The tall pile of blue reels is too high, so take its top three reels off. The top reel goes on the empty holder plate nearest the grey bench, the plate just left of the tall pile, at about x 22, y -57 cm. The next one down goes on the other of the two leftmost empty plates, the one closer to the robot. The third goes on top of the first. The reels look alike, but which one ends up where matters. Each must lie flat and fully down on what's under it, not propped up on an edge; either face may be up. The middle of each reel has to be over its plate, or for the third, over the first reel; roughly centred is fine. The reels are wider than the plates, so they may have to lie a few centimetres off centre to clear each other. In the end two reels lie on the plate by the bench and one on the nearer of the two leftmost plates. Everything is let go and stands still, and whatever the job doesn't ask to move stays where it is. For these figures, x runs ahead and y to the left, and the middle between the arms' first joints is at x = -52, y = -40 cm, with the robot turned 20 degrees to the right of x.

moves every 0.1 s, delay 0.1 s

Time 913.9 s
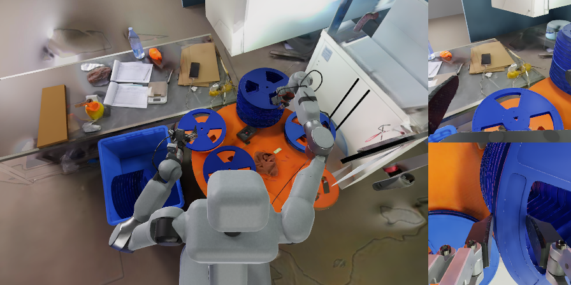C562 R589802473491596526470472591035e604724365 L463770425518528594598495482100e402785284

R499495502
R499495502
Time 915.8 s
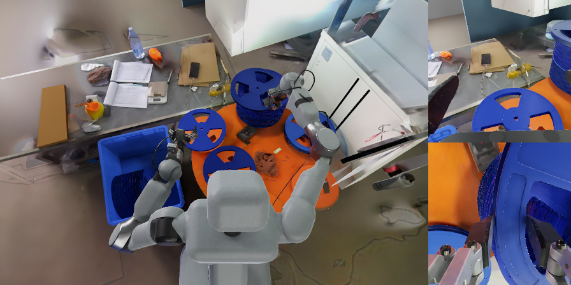C562 R569799466488596526460471587035e609722363 L463770425518528594598495482100e402785284

R436496473500488500490
R437497473499488499490
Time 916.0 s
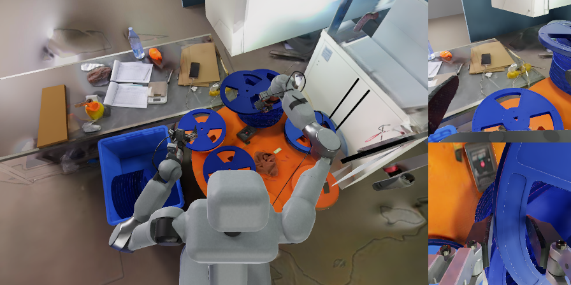C562 R557798461486596525454471584035e608722363 L463770425518528594598495482100e402785284

R435497473499488499490
R434498474500488500490
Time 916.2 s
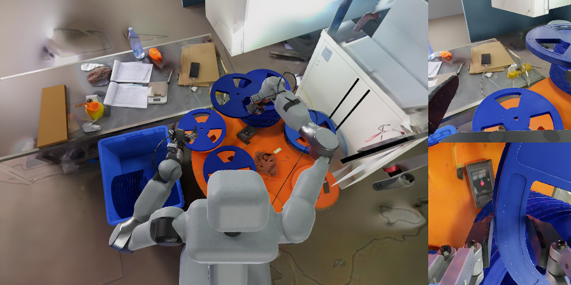C562 R544797456484596523447472580035e606722364 L463770425518528594598495482100e402785284

R437504474500488500490e481495509
R437508475500488500490e476496510
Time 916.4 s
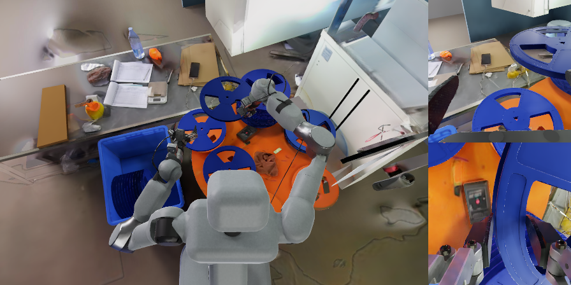C562 R530797451481596522441471575035e602721366 L463770425518528594598495482100e402785284

R445523480500487499490
R452535484500487499490
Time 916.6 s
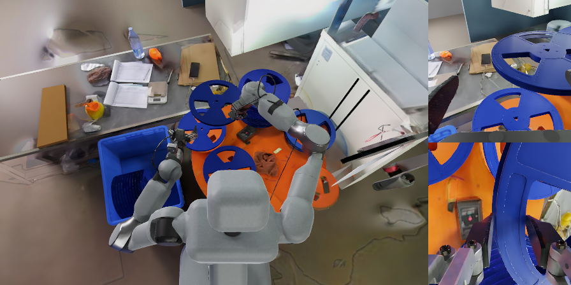C562 R518800448479595521434470569035e597721368 L463770425518528594598495482100e402785284

R469554489499489499490
R481564495499489499490
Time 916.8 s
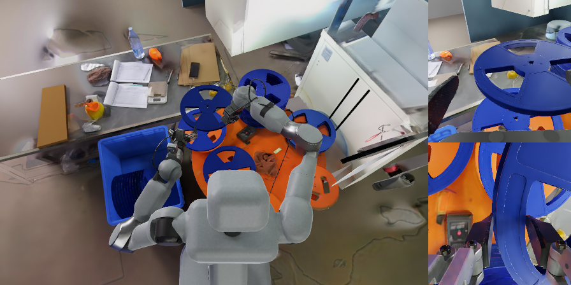C562 R509809445477595519428470562035e592725370 L463770425518528594598495482100e402785284

R492571499499491499490
R495573500499493499490
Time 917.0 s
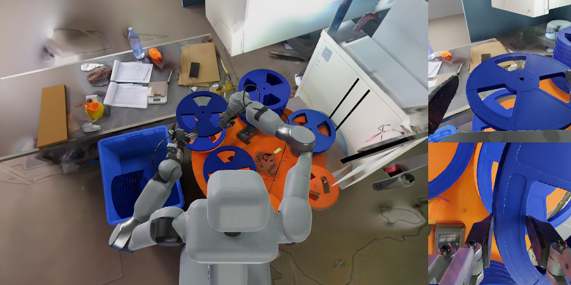C562 R507822445476595518423470557035e587731371 L463770425518528594598495482100e402785284

R499570500499496499490
R502568499499498499490
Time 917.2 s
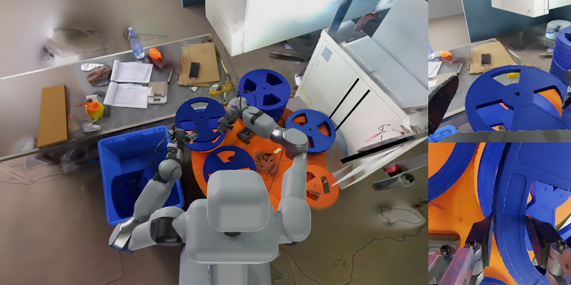C562 R505835446475595517421470553035e583737371 L463770425518528594598495482100e402785284

R504554499
R504542498e486526495
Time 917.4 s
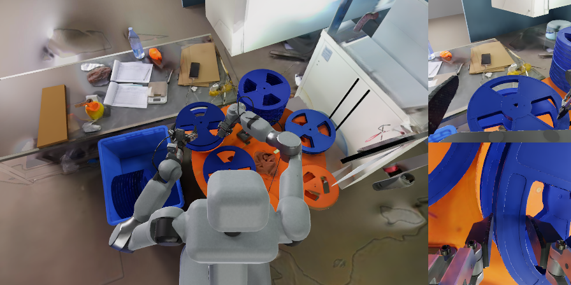C562 R506847445475596516420470553035e579743370 L463770425518528594598495482100e402785284

R503527500e490520496
R501520498
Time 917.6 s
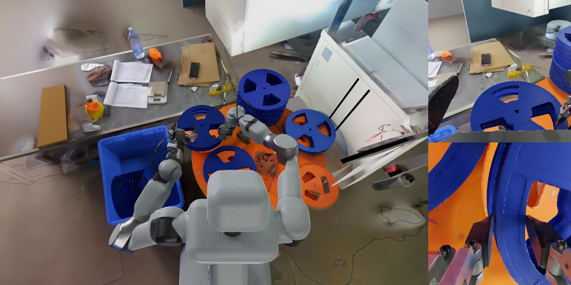C562 R506852445476596516420471553035e577747370 L463770425518528594598495482100e402785284

R501513499
R501510499
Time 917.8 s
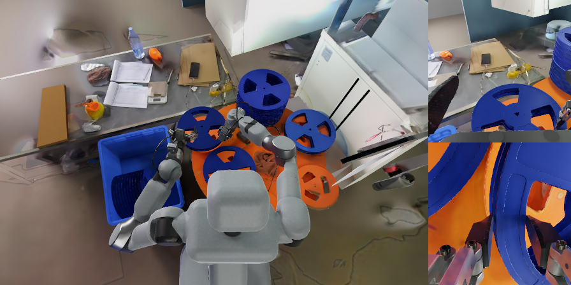C562 R506854446476596516421471553035e576748369 L463770425518528594598495482100e402785284

R501507498
R501504498
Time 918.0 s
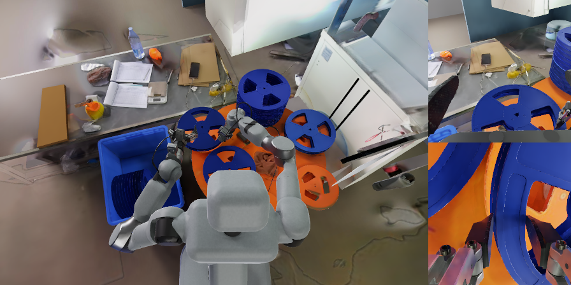C562 R506855446475596516421471553035e576749369 L463770425518528594598495482100e402785284

R501503498
R501503499
